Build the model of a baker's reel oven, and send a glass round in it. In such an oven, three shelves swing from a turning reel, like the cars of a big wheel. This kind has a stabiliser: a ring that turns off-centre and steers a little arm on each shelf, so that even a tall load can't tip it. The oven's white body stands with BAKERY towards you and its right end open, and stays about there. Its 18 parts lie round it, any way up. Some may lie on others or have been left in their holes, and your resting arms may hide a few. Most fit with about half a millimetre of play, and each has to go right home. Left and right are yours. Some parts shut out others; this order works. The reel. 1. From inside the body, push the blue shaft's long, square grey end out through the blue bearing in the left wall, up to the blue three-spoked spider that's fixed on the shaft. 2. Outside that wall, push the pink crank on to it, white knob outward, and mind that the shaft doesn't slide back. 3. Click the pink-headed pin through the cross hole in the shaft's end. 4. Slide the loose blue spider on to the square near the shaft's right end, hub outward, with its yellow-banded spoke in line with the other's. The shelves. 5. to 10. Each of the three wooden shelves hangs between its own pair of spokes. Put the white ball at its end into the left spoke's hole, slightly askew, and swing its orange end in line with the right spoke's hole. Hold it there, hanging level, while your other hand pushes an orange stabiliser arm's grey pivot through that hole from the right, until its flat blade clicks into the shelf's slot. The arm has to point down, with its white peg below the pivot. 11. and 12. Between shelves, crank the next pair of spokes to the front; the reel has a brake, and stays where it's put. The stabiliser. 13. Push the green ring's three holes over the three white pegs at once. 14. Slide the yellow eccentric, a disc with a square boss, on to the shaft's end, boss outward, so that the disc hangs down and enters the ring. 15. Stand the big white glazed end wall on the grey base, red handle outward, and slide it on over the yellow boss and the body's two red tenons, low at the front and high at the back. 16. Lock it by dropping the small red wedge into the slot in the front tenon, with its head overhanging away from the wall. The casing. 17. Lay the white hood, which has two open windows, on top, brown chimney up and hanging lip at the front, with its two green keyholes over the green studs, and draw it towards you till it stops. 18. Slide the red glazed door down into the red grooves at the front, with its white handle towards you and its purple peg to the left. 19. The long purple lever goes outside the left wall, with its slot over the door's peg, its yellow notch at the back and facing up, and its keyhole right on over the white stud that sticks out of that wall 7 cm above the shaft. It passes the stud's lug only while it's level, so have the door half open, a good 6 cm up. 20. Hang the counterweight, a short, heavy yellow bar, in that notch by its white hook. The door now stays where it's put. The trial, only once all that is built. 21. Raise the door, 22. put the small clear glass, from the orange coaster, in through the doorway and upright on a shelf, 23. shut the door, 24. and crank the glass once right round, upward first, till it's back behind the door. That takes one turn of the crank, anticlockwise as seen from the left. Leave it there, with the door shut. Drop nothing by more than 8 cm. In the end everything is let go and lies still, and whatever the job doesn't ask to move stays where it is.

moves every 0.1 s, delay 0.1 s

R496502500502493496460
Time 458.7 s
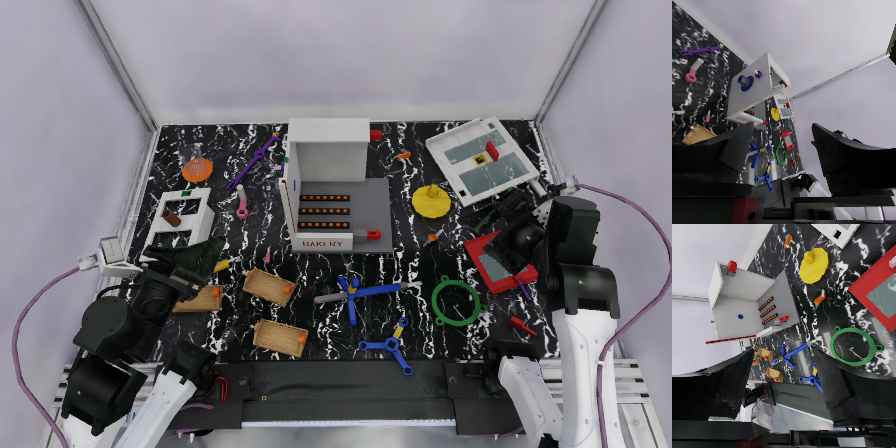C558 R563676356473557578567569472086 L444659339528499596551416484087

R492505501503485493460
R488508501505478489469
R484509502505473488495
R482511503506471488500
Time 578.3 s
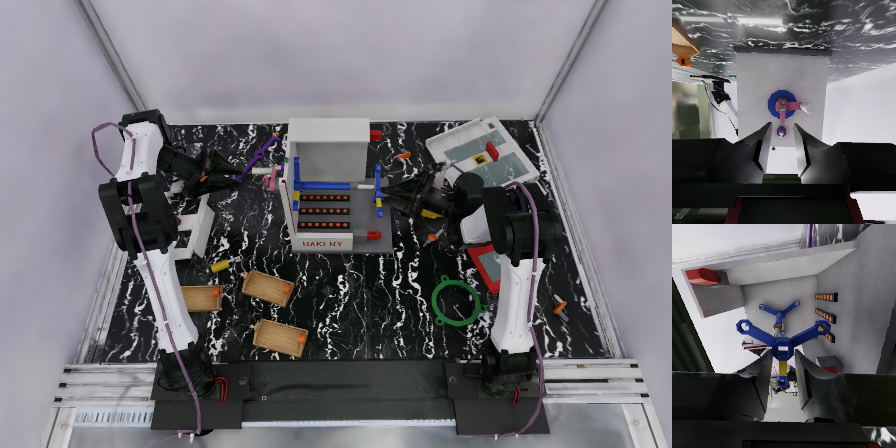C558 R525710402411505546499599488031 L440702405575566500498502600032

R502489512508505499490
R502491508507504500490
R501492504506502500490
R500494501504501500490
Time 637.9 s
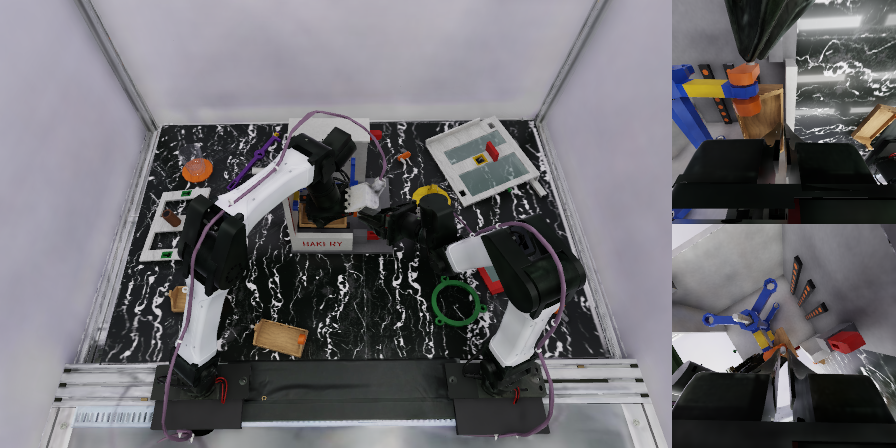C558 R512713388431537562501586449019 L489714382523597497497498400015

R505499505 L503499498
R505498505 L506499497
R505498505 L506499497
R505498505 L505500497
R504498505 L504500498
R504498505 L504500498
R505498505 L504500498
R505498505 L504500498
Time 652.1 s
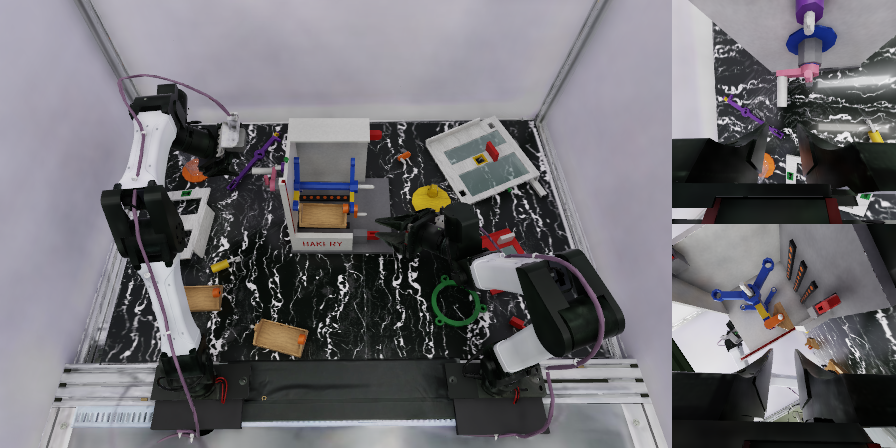C558 R521708378429537560503586449030 L440698414572568515498524403042

L500498499
L500498499
L500498499
L508506505502499501500
L514513510503498501500
L517517513504498501500
L519517509502498501500
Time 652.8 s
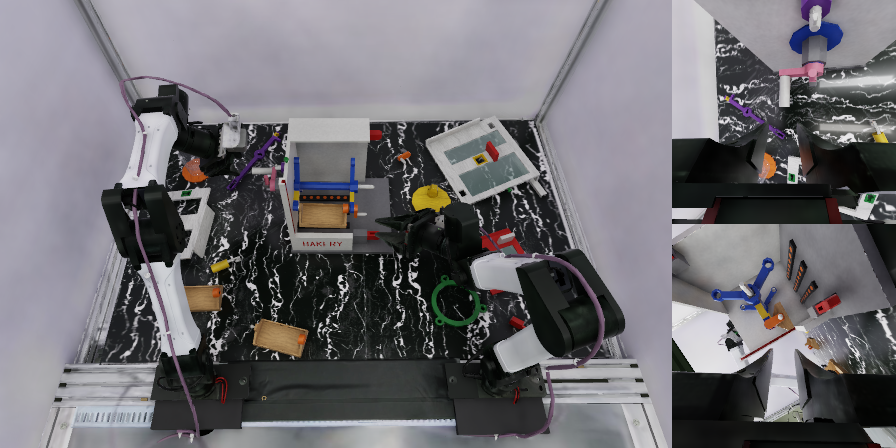C558 R521708378429537560503586449030 L441700415571568517499525403042

L518511507503499502500
L514509504
L511508501501499502500
L508506500
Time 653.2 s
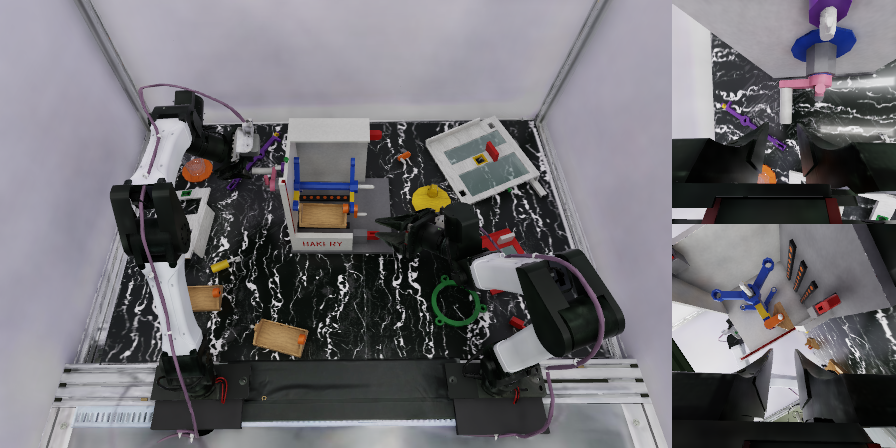C558 R521708378429537560503586449030 L446705417572567516498525403042

L506502500
L506504498
L506505497500499503500
L507506496
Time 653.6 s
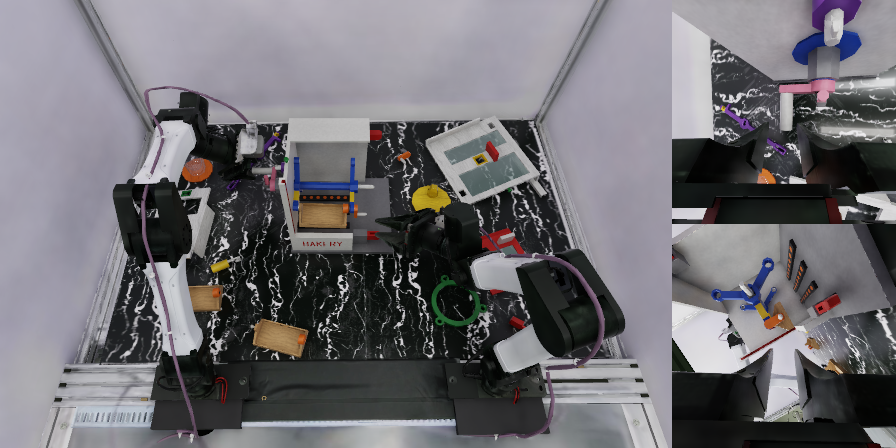C558 R521708378429537560503586449030 L448707418572567517499525403042

L506504497499499503500
L504503497500499503500
L502501498500499503500
L500501498500499503500
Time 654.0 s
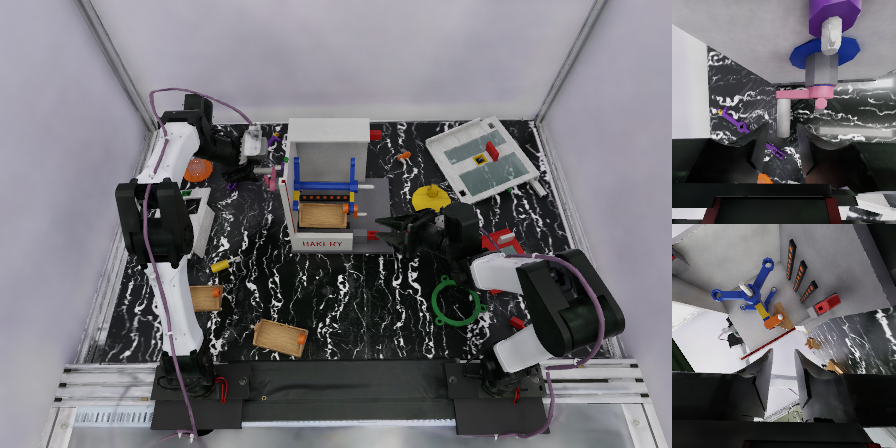C558 R521708378429537560503586449030 L450708417573567516498525403042

L500501498500499503500
L500501498500499503500
L500501498
L501500498
hold
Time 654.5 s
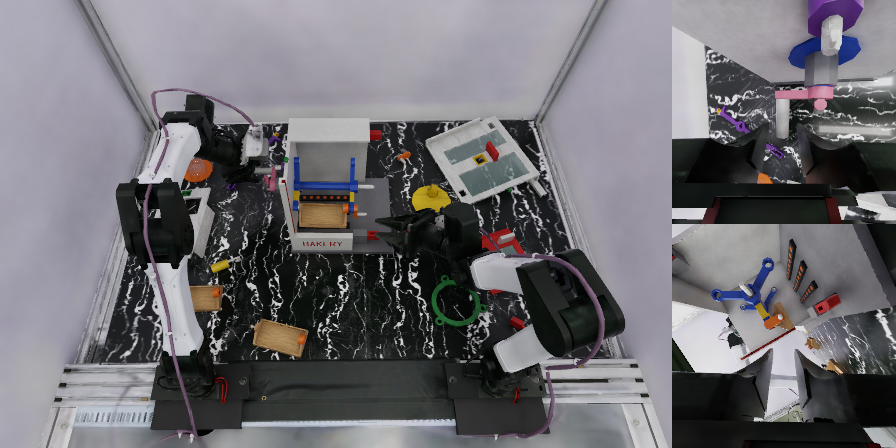C558 R521708378429537560503586449030 L450708417571568516498524403042

hold
hold
hold
hold
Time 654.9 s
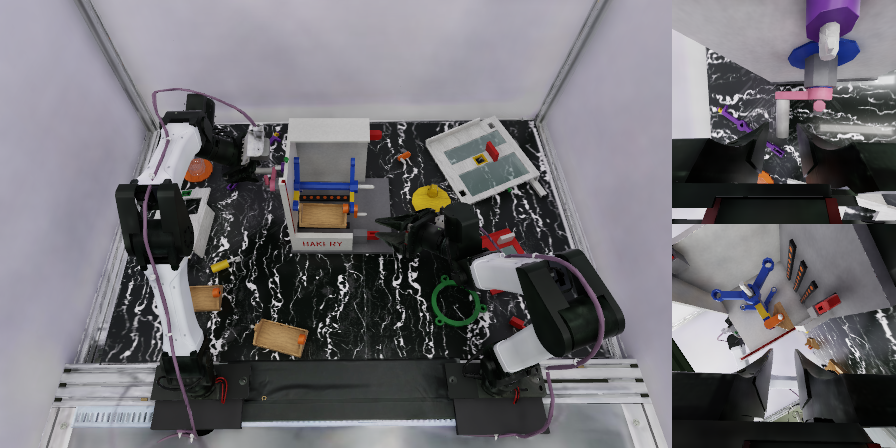C558 R521708378429537560503586449030 L450708417570569517498525403042

hold
L500501500500500500460
L500501500500500500460
L500501500500500500471
L500500500500500500484
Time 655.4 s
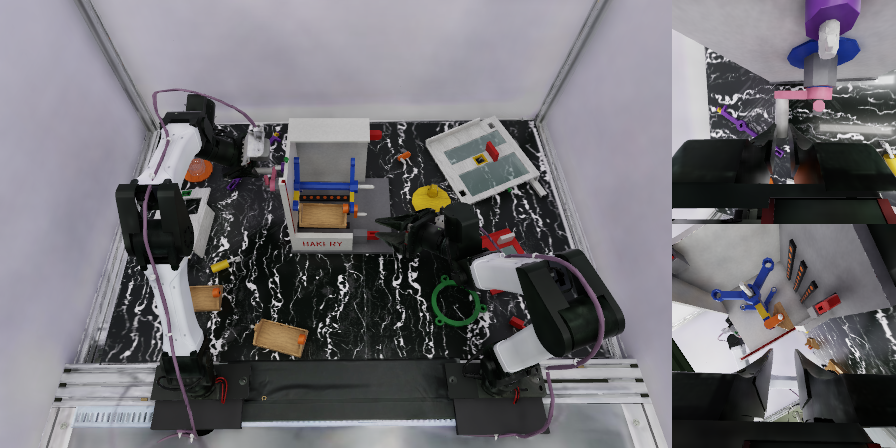C558 R521708378429537560503586449030 L450708417570569516498525403017

L500500500500500500484
L500500500500500500484
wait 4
L500496497498500500490
L499492493496500500490
L499487493497500500490
L499482493
L500480492
L500478491
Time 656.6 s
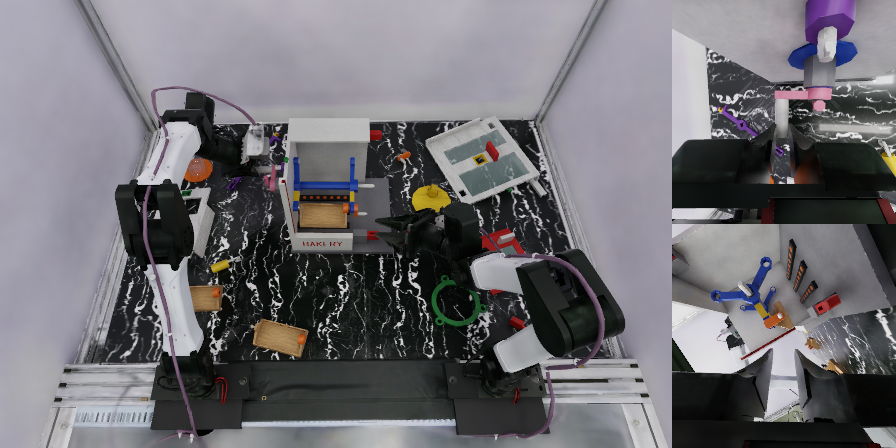C558 R521708378429537560503586449030 L450707416570569516499524403017

L500476490500500499490
L500474488
L500474485501500499490
L500474483
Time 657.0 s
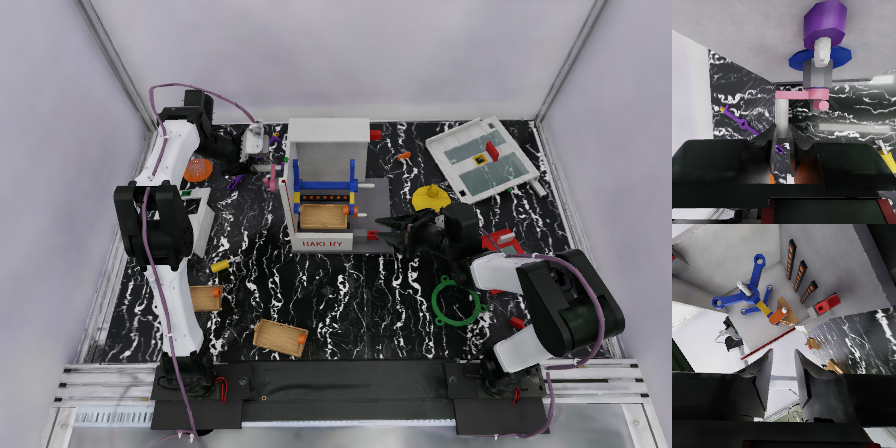C558 R521708378429537560503586449030 L450704416570570517499525403017

L500479485
L500485488
L500491491
L500493493
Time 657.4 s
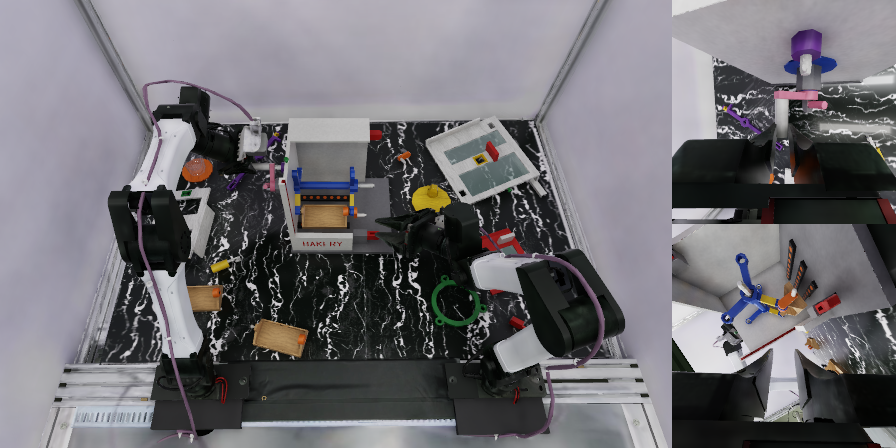C558 R521708378429537559503586449030 L450700413570569517499525403017

L500493493
L500493493
L500493494
L500493495
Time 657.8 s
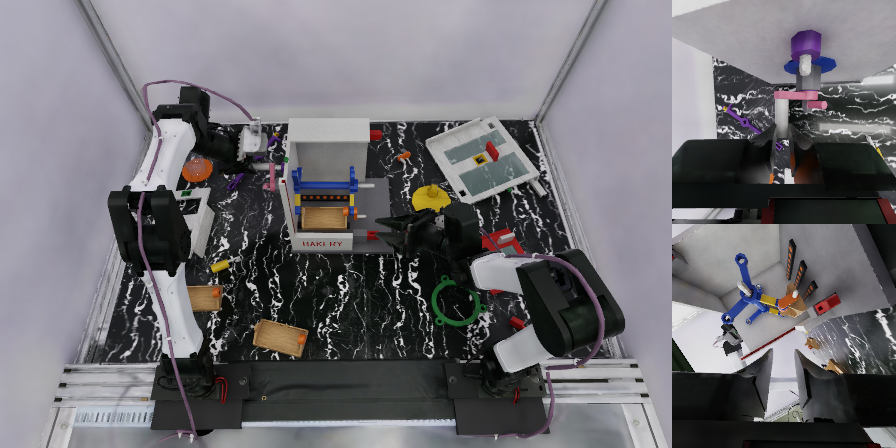C558 R521708378429537559503586449030 L450699413570570517499525403017

L500495497
L500497499
L501498500
L501498501
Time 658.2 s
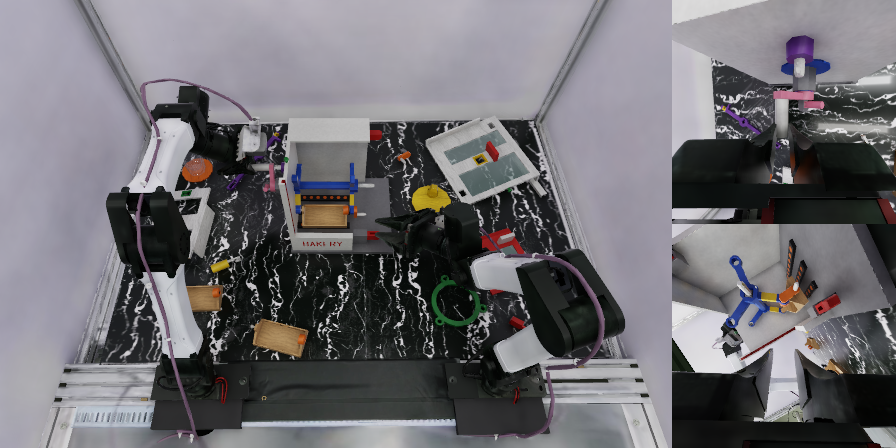C558 R521708378429537559503586449030 L450698412570570517499524403017

L501498501
L501498501
L501498501
L502498501
L502498501
L502499501
L501499501
L501499502
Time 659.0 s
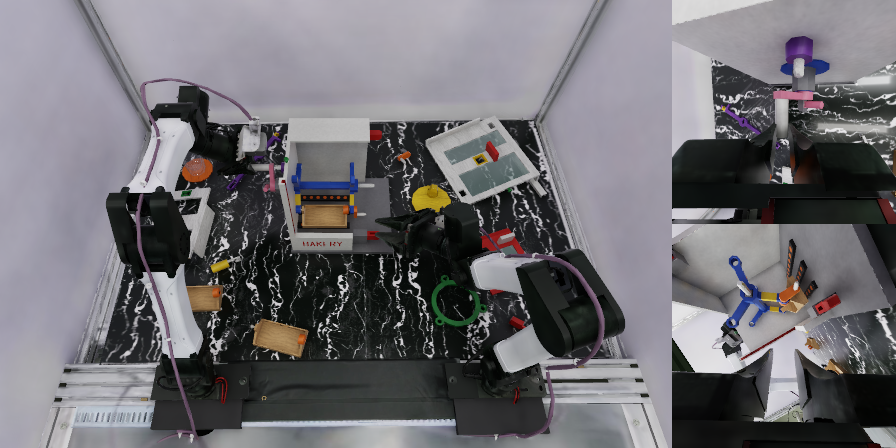C558 R521708378429537559503586449030 L450698411570570516499524403017

L501499502
L501496497
L501494494
L501493490502500499490
L501492487
L501493483
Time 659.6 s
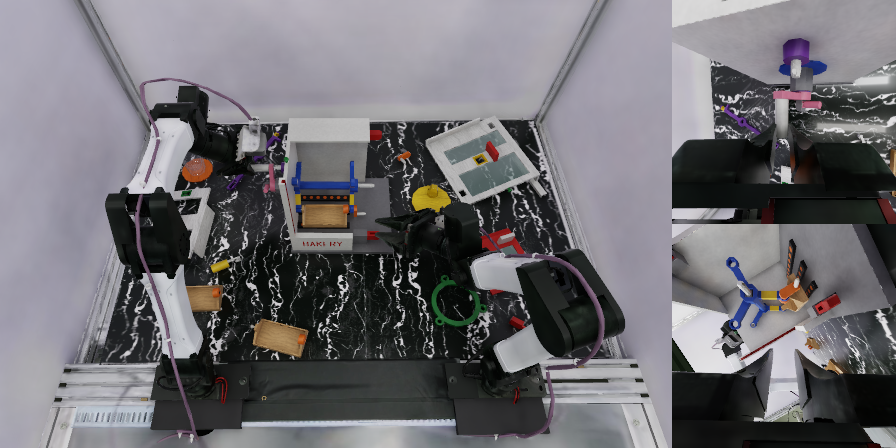C558 R521708378429537559503586449030 L450697410570570516499523403017

L501496484
L501498485
L501499486
L501500487
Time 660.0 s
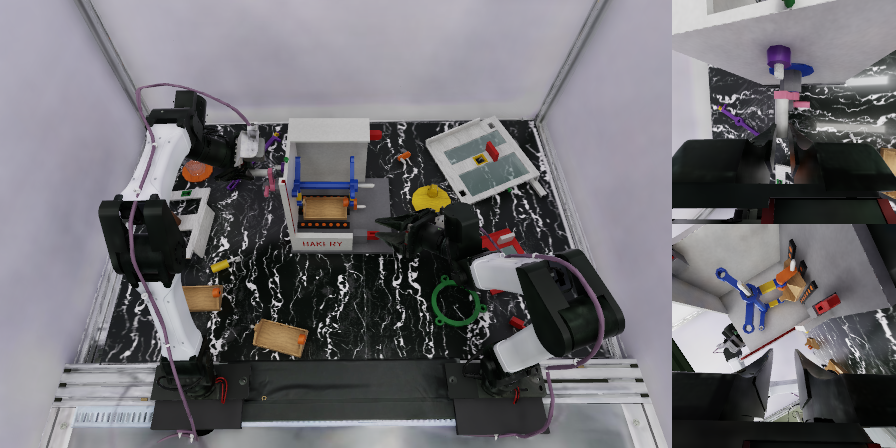C558 R521708378429537559503586449030 L450696406570570517499524403017

L501501488
L501502488
L501503487
L501504486
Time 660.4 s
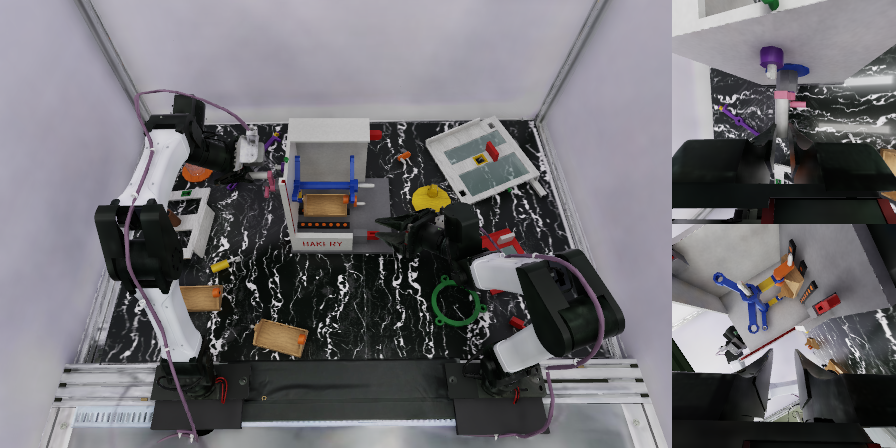C558 R521708378429537559503586449030 L450696404570569518499526404017

L501504487
L501504489
L501503490497500500490
L501503490497500500490
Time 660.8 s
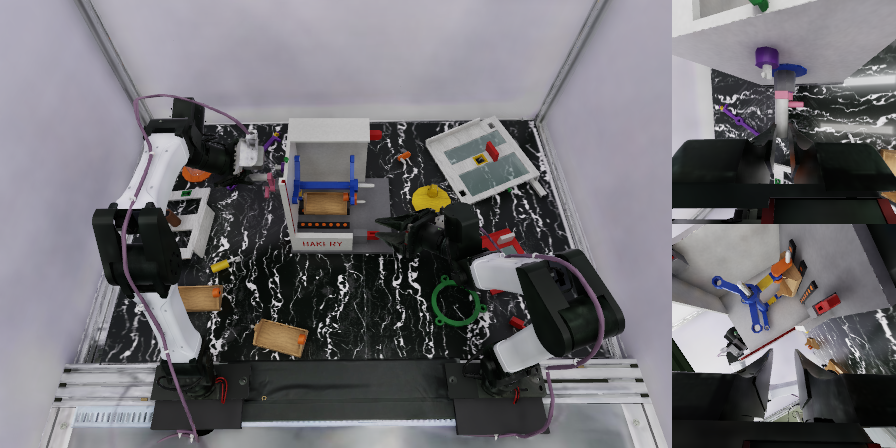C558 R521708378429537559503586449030 L450697403570569519499528404017

L500503490497500500490
L500503491497500499490
L500503491497500500490
L500503493497500500490
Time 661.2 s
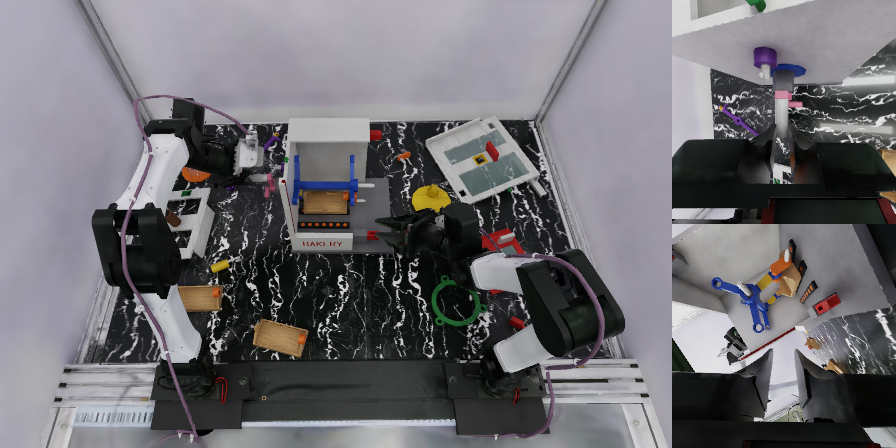C558 R521708378429537559503586449030 L450697402570569519499528404017

L501502494
L500502495
L500502495
L500502496
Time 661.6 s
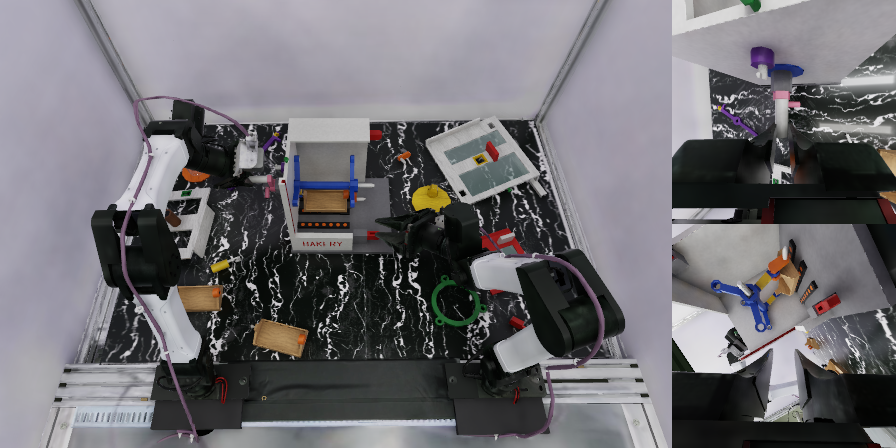C558 R521708378429537559503586449030 L450697402570569519499527404017

L500502497
L500501497
L500501497
L500501498
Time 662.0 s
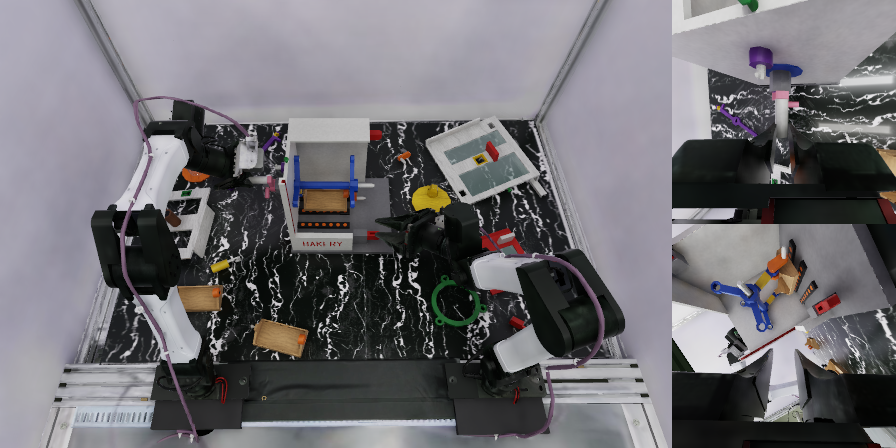C558 R521708378429537559503586449030 L450697401570569518499527404017

hold
hold
L500501499499500500524
L500501499499500500524
L500501499499500500522
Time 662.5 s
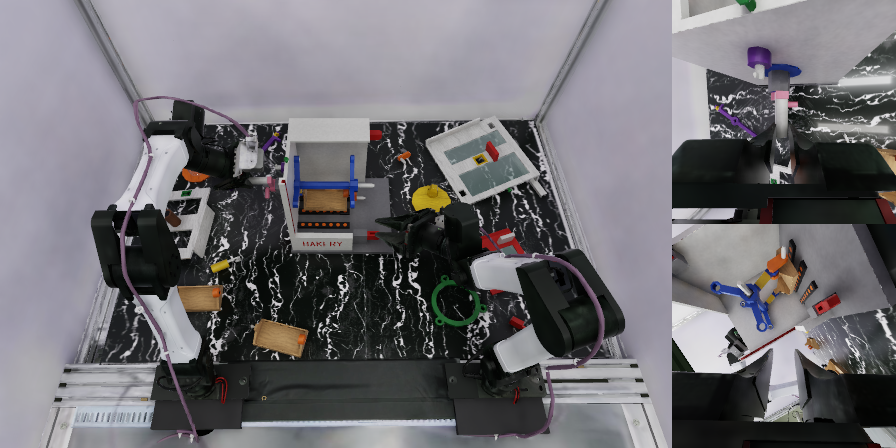C558 R521708378429537559503586449030 L450697400570569517499524403028

L498503508
L498507512
L498507512
L498507511
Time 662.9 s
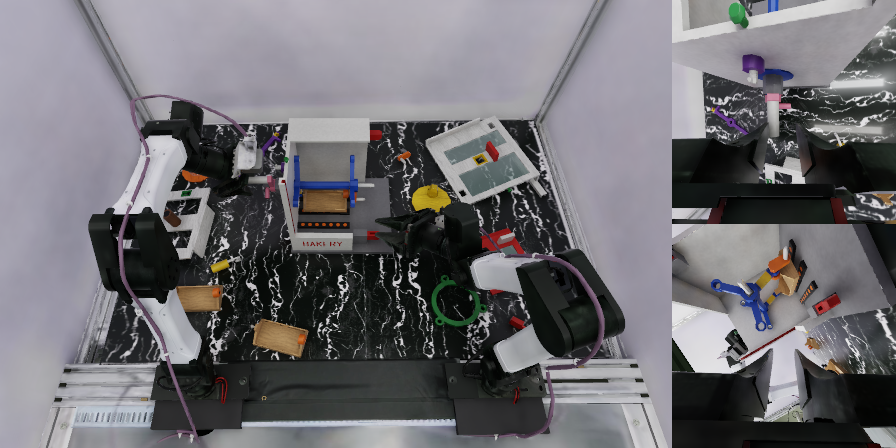C558 R521708378429537559503586449030 L450695398571569516499523403040

L498507510
L498507510
L498505509
L498502507
L498498506503500501500
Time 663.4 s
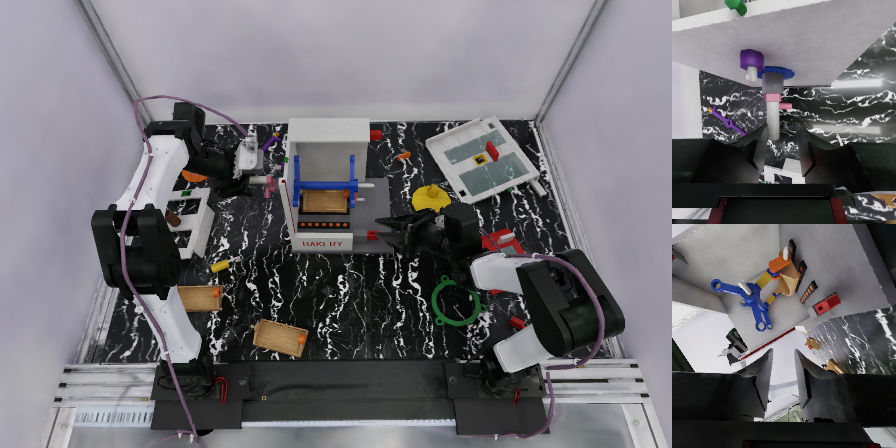C558 R521708378429537559503586449030 L450698399571569515499522402040

L498497504503500501500
L498497502
L499498501
L499498500
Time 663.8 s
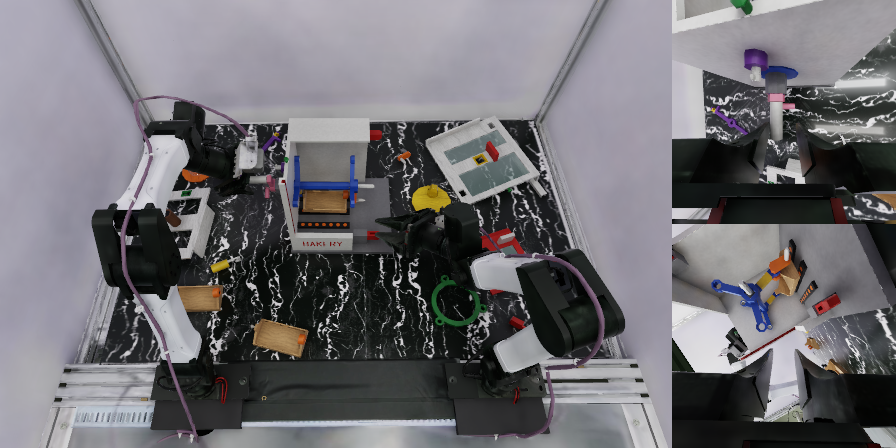C558 R521708378429537559503586449030 L450697400571569516499524403040

hold
L499499500
hold
hold
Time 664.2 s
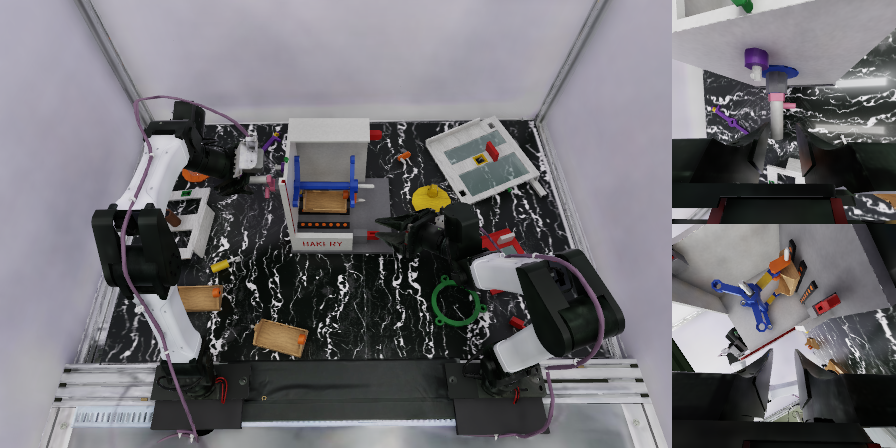C558 R521708378429537559503586449030 L450697400571569516499524403040

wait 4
R503505505504498493493 L498497496
R506510509508495487493 L496495492499502500500
R509512516513493481494 L494493487498502500500
R511512520515491478500 L492490483496503500500
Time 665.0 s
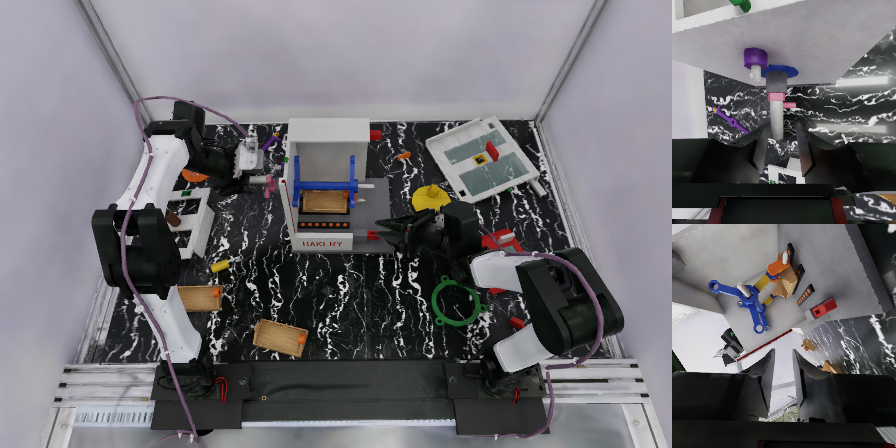C558 R522710379430540559508587452024 L450697400570569516497525403040

R513510526517491477500 L486485479495502499500
R515508530517491477500 L482479476494502499500
R518507535517491477500 L477475482496501498500
R520506536517491477500 L476472487498500498500
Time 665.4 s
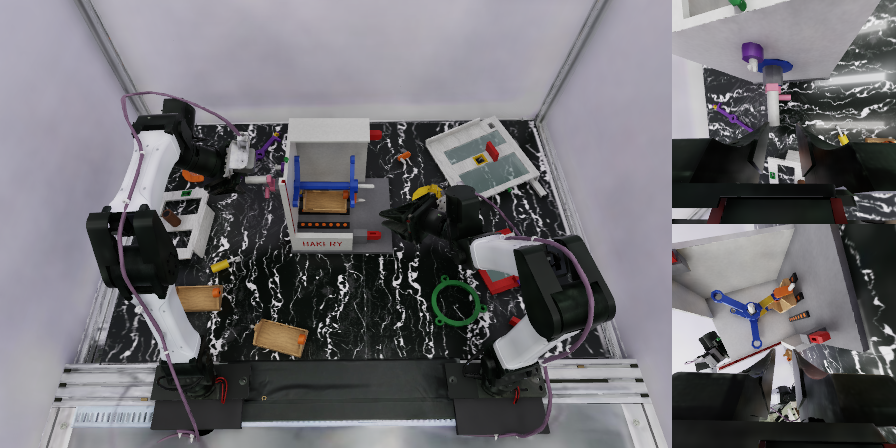C558 R526712388434544561528590466024 L445693397570570514496524403040

R521506536517491477500 L483480495500499498500
R522506536516491477500 L492492501500498498500
R522507536516491477500 L500503499497499497500
R523507538516491477500 L503505498496499497500
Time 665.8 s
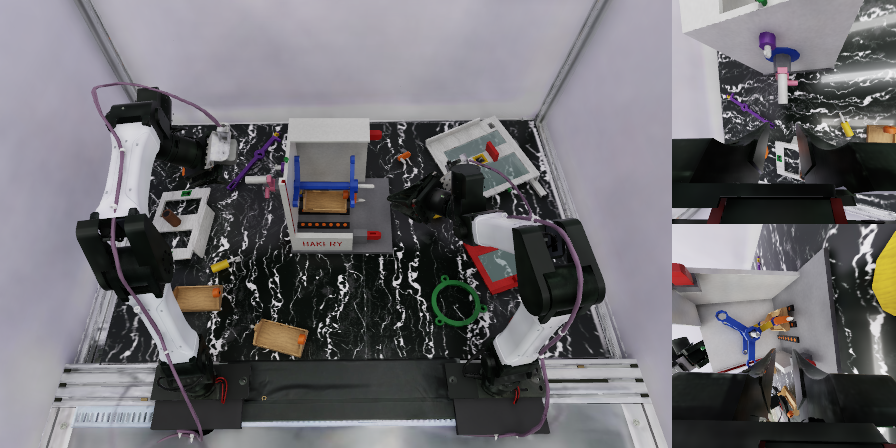C558 R532713400439547564548586483024 L439685398569570520497530405040

R523507538516491477500 L503505497495499497500
R523508539516491477500 L504505497495499497500
R523508540515491477500 L503505497496499497500
R522508542515492478500 L503505497496499497500
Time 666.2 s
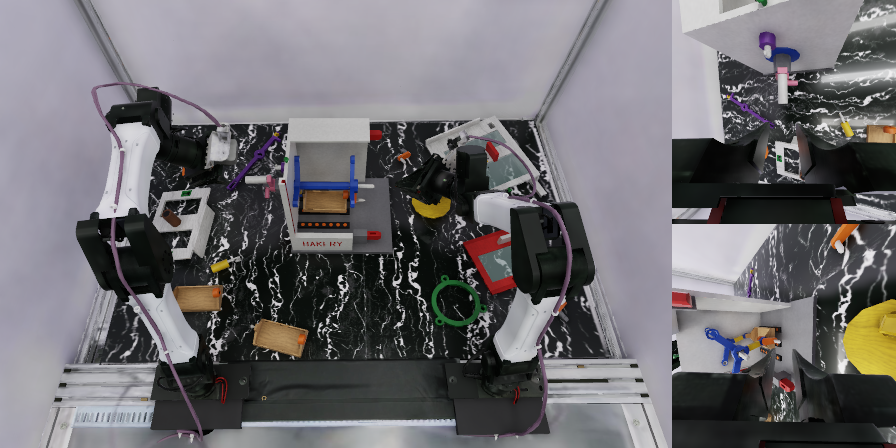C558 R538714412443548567564577500024 L439685398569570520497530405040

R520508543514493479500 L503505497496499497500
R519509542514494480500 L504505497496500497500
R515507529510496485500 L503505497496500497500
R514508527509497486500 L503505497497500498500
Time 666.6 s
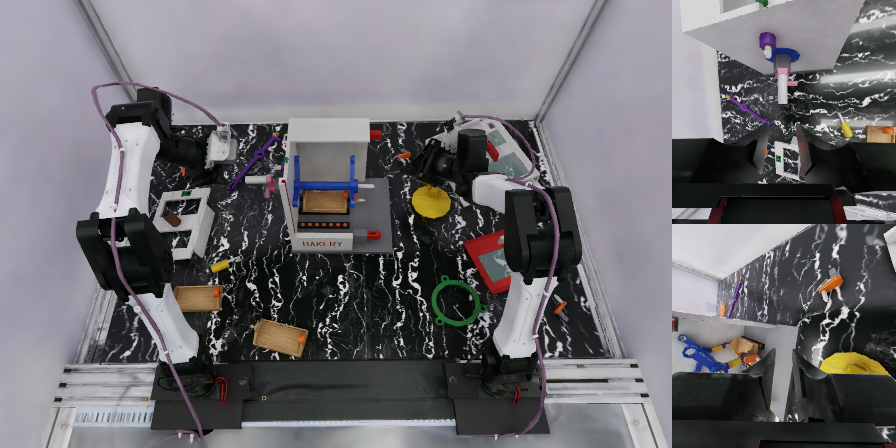C558 R542716425445548568575564515024 L439685398569570519498529404040

R513507525508497487500 L502503497
R513506528508497488500 L501501498
R511505522506499490500 L500501498
R512505517505499491500 L500501498
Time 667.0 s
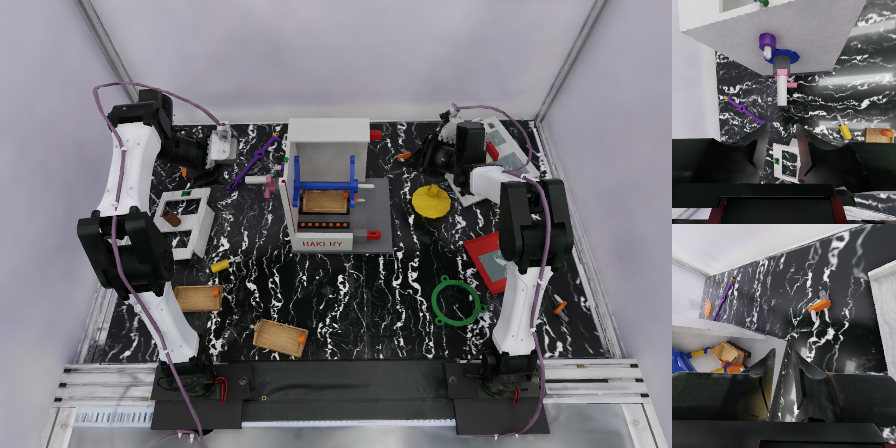C558 R544718432447548570580555523024 L439686398570569519498527404040

R511504515504500492500
R510503516505500493500
R510503516504500494500
R509503514504500494500
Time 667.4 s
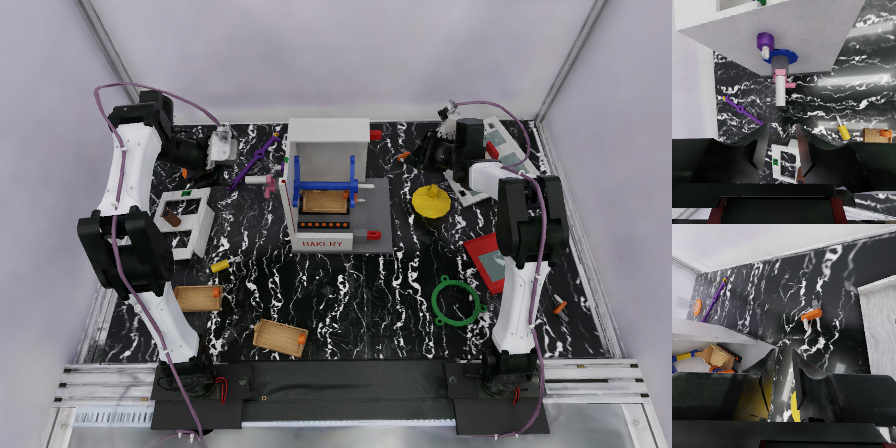C558 R545720436448549570582550526024 L439687398570569518498526404040

R509502514504500494500
R509501513504500494500
R508501512503501495500
R508501510502501496500
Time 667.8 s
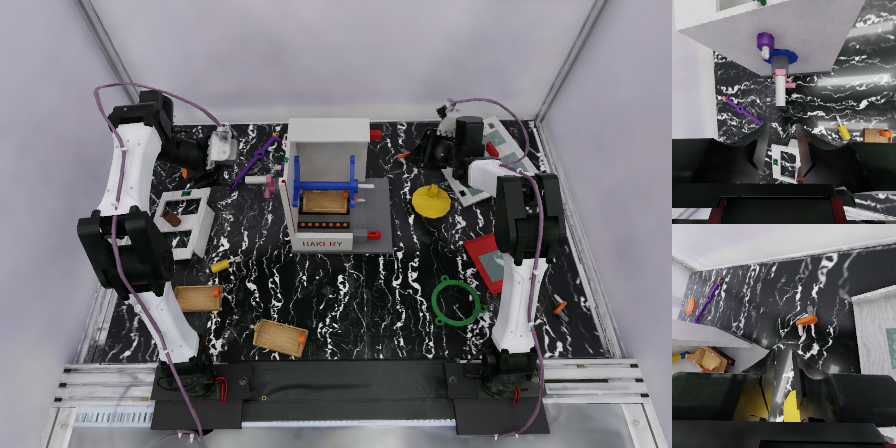C558 R546721439449549571584546529024 L439687398570569518498526404040

R507501507502502497500
R507501505501502497500
R506500505501502498500
R506500505501502498500
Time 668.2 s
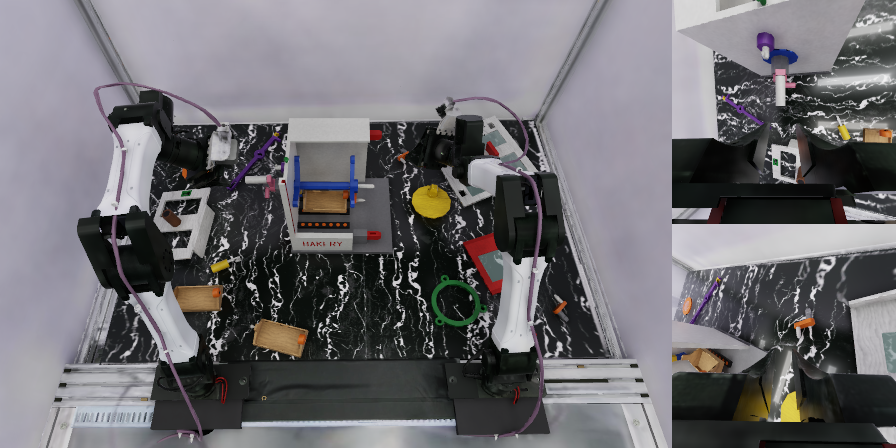C558 R546721440449549571584545529024 L439687398570569518498526404040

R506500505
R505500504
R504500503
R502500501
R500499501
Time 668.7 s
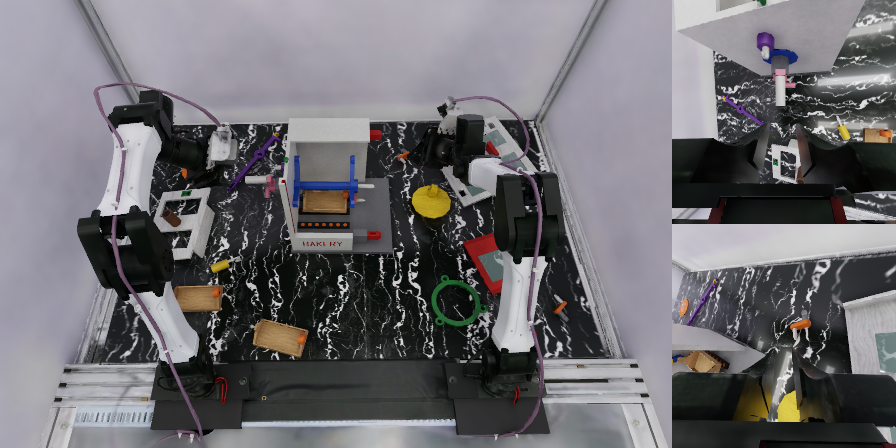C558 R548721441451549572585544528024 L439687398570569518498526404040

hold
hold
hold
hold
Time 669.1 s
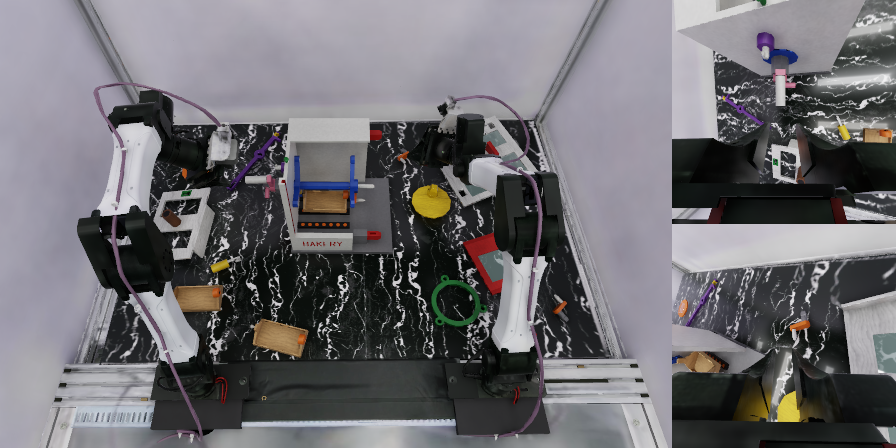C558 R548721441451549572586543528024 L439687398570569518498527404040

hold
R498513505503498502500
R498523509505496504500
R498524510506497504500
R496522510505497504500
R493509510505497504500
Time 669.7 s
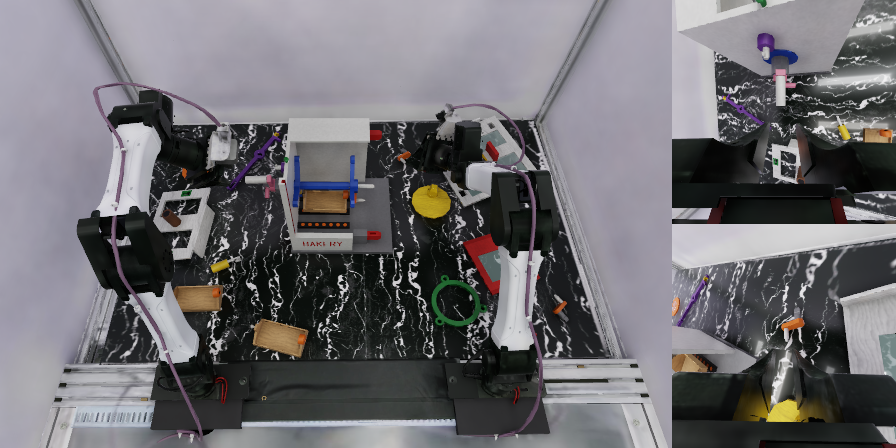C558 R549730442451549572585544528024 L439686398570569518498527404040

R490502511505497504500
R490501511504497503500
R490500509504497503500
R490498506503497503500
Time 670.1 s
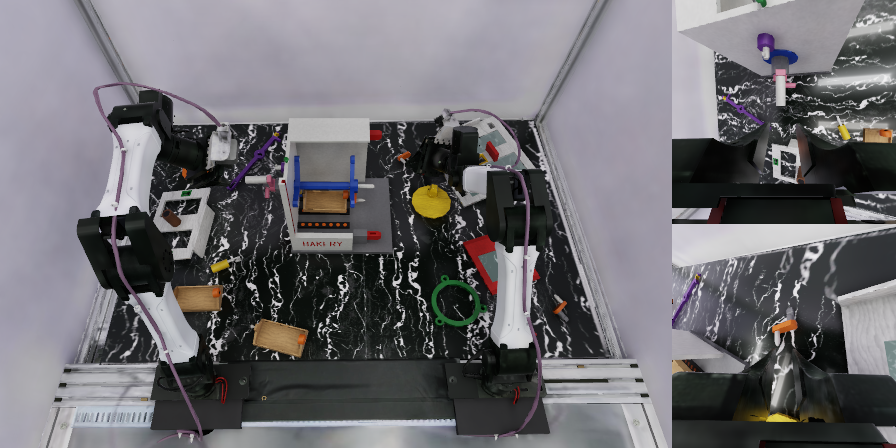C558 R548734445450548572585544529024 L439686398570569518498527404040

R490498505502498503500
R488500505502498503500
R487501505501498503500
R487503505501498503500
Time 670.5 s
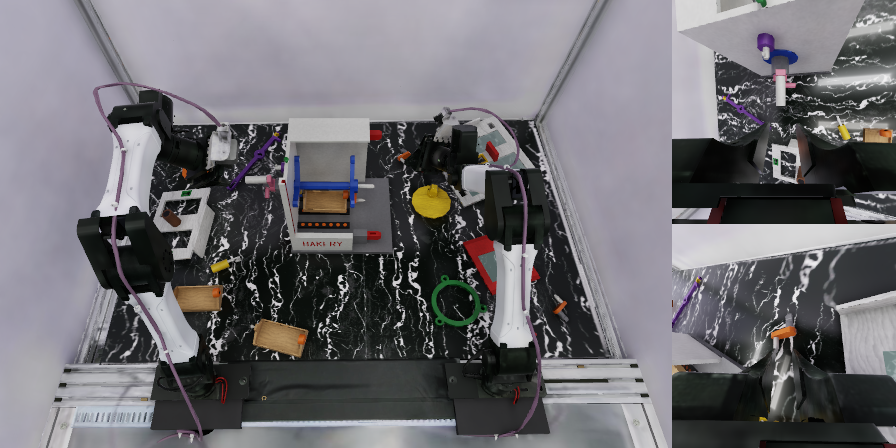C558 R548734447450546573584544530023 L439686398570569518498527404040

R487503503500498502500
R488503501
R488504498
R488504497
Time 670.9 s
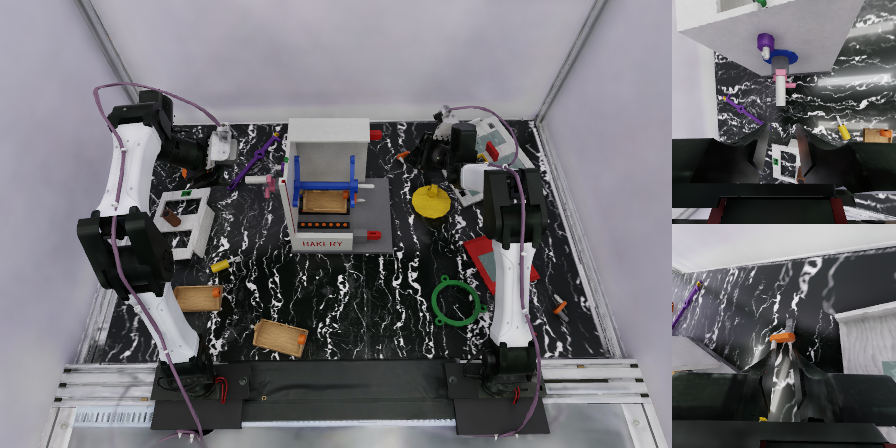C558 R548734449449545574584544531023 L439686398570569518498527404040

R488504496
R488504496
R489503496
R491504497
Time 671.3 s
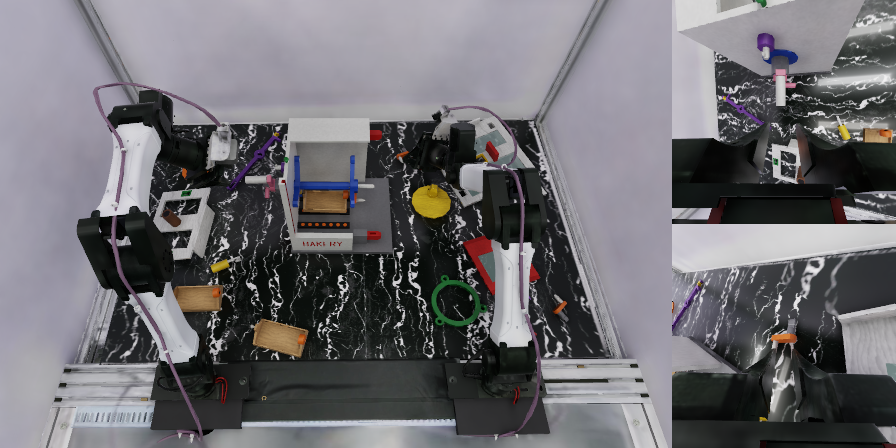C558 R547734449449545573584545531023 L439686398570569518498527404040

R495503497
R499503498
R501504498
R501504498
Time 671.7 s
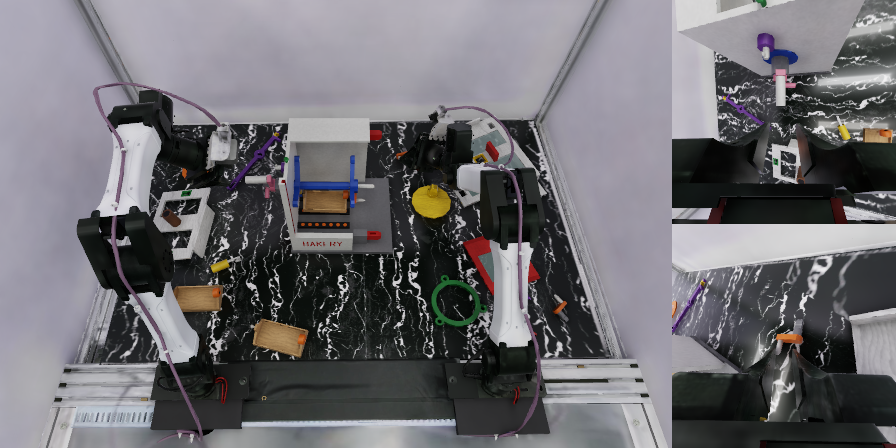C558 R545734449448545573583545532023 L439686398570569518498527404040

R501503498
R501503498
R501503498
R501503498
R501503498
R501503498
R501503498
R501503498499500500477
R501503498499500500477
R501501499499500500486
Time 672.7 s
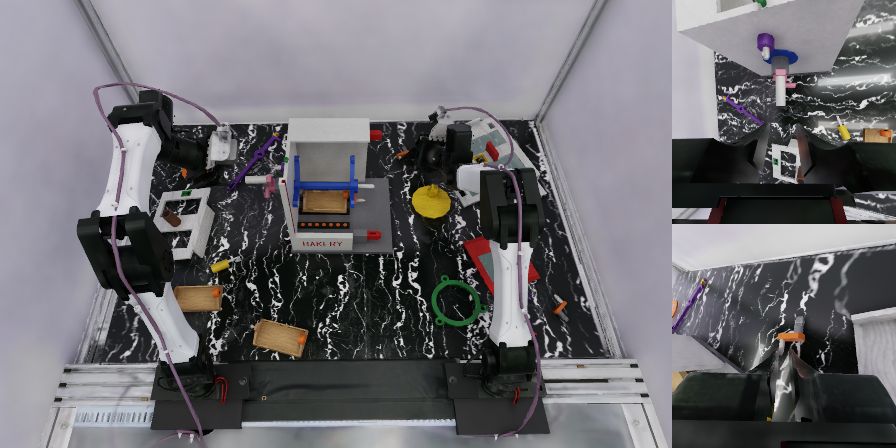C558 R544735449447545572583546532010 L439686398570569518498527404040

R502500499500501500494
R502500499500501500494
R502500499500500500494
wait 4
R501496498499500499494 L506490510503495495500
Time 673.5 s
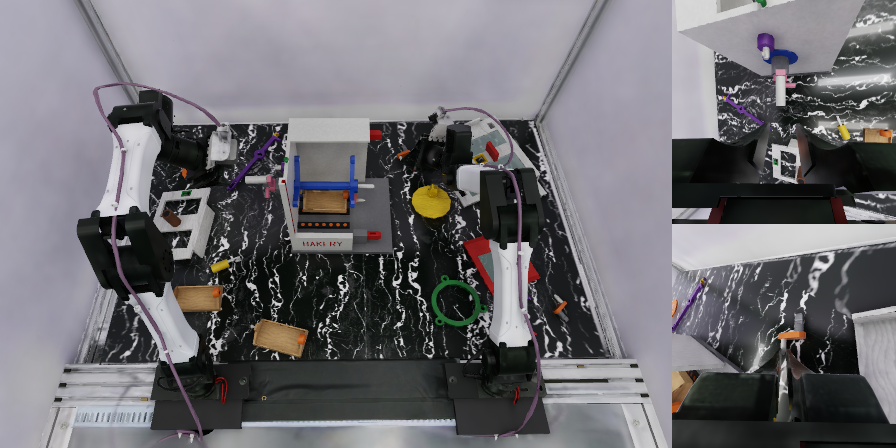C558 R544735449447545572583546532006 L439686398570569518498527404040

R503492497498500497494 L513481521506491490500
R503492497498500497494 L514479522506490489500
R504488496498500495494 L520470530510488485500
R506485496497500494494 L525464534512488482500
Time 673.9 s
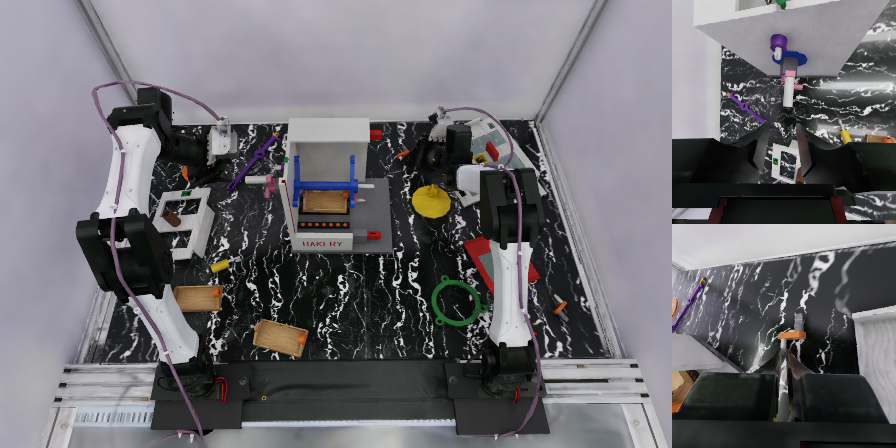C558 R544735448447545572583546532006 L440685401571566525507528404040

R506484497498500494494 L524467531511490483500
R504473495503500489494 L529461524511493481500
R501462494509499483494 L533457517511495480500
R498449488515497478494 L541450507511498477500
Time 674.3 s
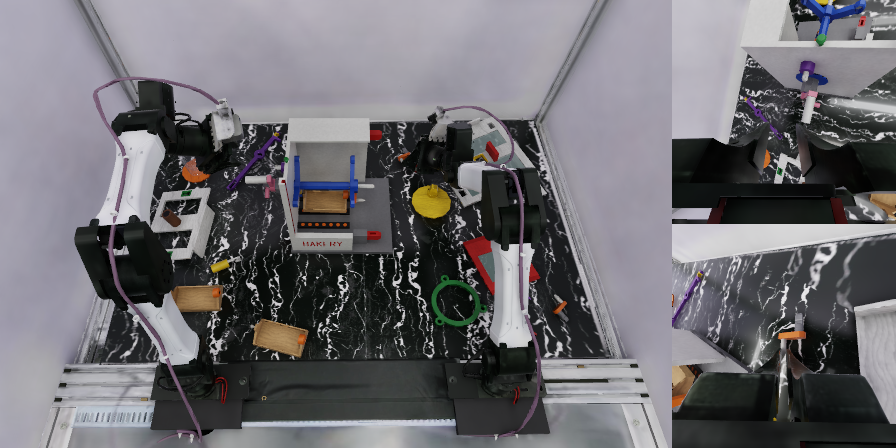C558 R545735446448550569584544532006 L445679407574556537522532408040

R493436485520495475494 L547441500512500474500
R488424482524493474494 L551432491512503471500
R487417480526492474494 L553428484512506470500
R493430490522495480494 L540442489510506477500
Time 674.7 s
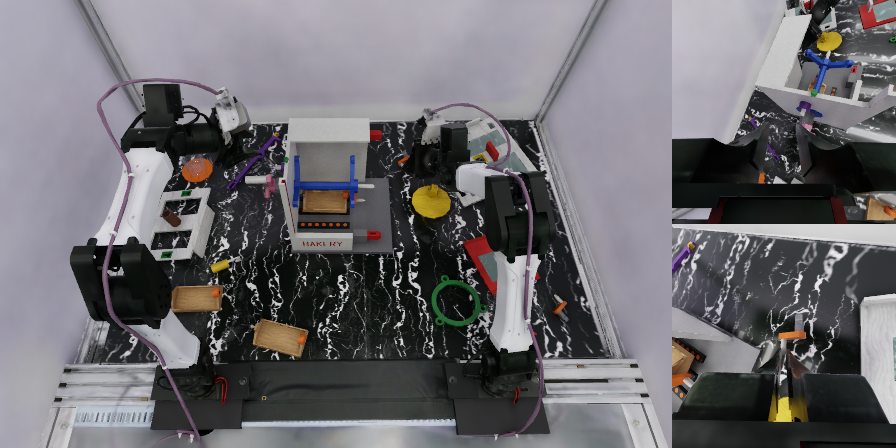C558 R543727436454555570588523541006 L457668405583537543532532411040

R497435486521496480494 L539443482510509478500
R499441481520497479494 L539444475509512477500
R501448472518497479494 L538451467507514478500
R498444473519496481494 L537450463508515480500
